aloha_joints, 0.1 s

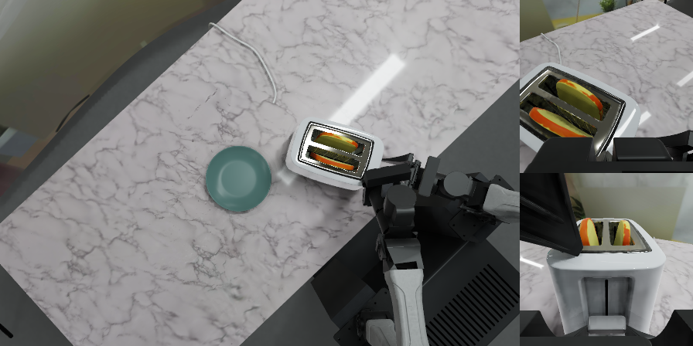R joints 27 64 7 47 -1 0, 284 -76 86, 87 46 -18, 47 -88 0, 41. L joints -42 80 65 -23 -7 -5, 301 -27 181, 66 -44 -61, -55 -83 0, 0. Camera 433 193 1320, 5 -3 -100, -70 -72 -1
[-0.736, 1.395, 1.139, -0.404, -0.115, -0.093, 0.00, 0.471, 1.118, 0.122, 0.816, -0.021, -0.007, 0.56]

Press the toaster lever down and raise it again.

[-0.737, 1.403, 1.132, -0.415, -0.117, -0.093, 0.00, 0.469, 0.954, 0.209, 0.553, -0.023, -0.008, 0.00]
